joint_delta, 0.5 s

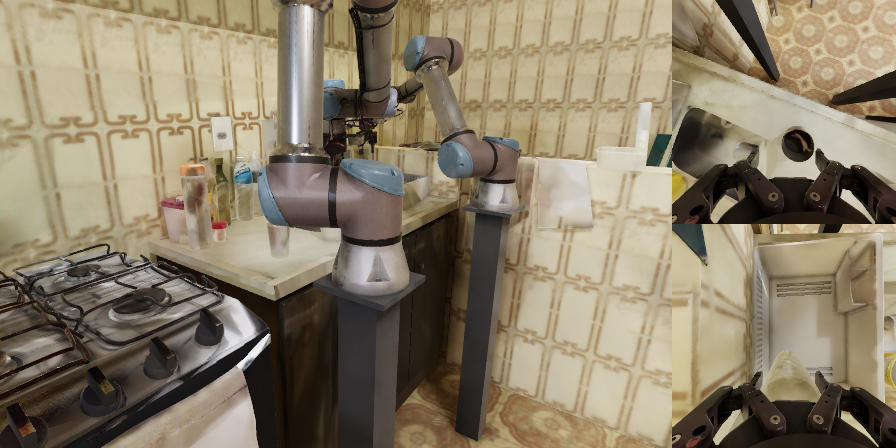R joints 60 -53 72 -108 -90 -29, 692 -637 326, -1 0 -100, 1 100 0, 82. L joints 31 -79 118 -135 -91 -81, 375 12 299, 4 -10 -99, -38 92 -11, 87. Camera -404 1016 546, 59 -76 -28, -79 -61 0

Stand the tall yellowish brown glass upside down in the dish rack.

R500500500500500500460 L504536504526507507501
